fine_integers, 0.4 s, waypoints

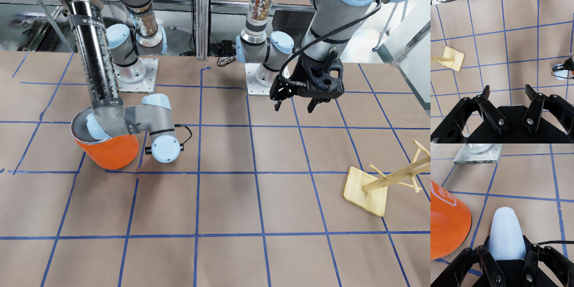R 462 -145 35, -44 -19 -88, -19 97 -12, 76. L 508 262 369, 7 4 -100, -7 -100 -4, 87. Camera 860 17 805, -49 6 -87, 2 100 6
46180,-14514,3450,2182,-26503,2216,7612,50778,26181,36895,-30997,1078,-1053,8694

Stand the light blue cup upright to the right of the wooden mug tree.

46396,-14226,4706,2158,-26572,2197,3613,50779,26181,36900,-30998,1078,-1054,8757
